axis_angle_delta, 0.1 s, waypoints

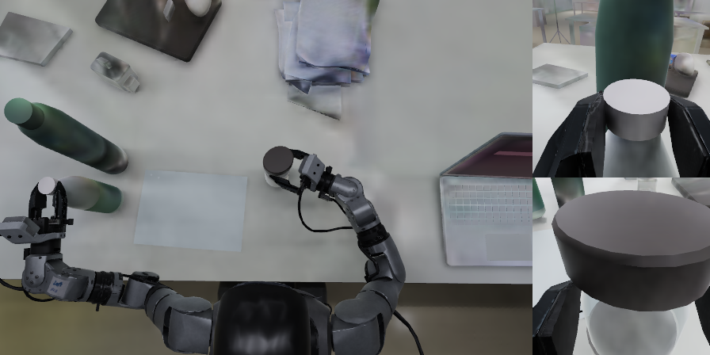R 331 -16 135, 40 90 -18, 91 -41 -2, 66. L 245 455 249, 100 8 4, 8 -100 4, 35. Camera 146 7 850, 21 1 -98, 2 -100 -1

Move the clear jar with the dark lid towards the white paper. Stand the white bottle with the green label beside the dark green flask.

right position: -0.2 0.6 -0.7; rotation: 0.04 -0.44 0.89 1.1; gripper: 2.5
left position: -0.7 1.2 -1.1; rotation: 0.54 0.74 0.39 2.0; gripper: 0.0
